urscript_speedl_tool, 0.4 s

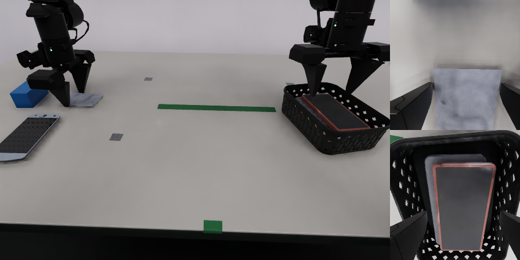R 286 222 448, 1 99 -14, 99 1 13, 79. L -304 289 539, -1 100 -1, 11 1 99, 71. Camera 302, 0 59 81, 100 -1 0

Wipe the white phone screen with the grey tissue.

speedl(in_tool([-0.001, 0.001, 0.005, 0.00, 0.00, 0.01]), a=5) # right
rq_move(0) # right
speedl(in_tool([0.001, 0.001, -0.014, 0.00, 0.00, 0.00]), a=5) # left
rq_move(68) # left
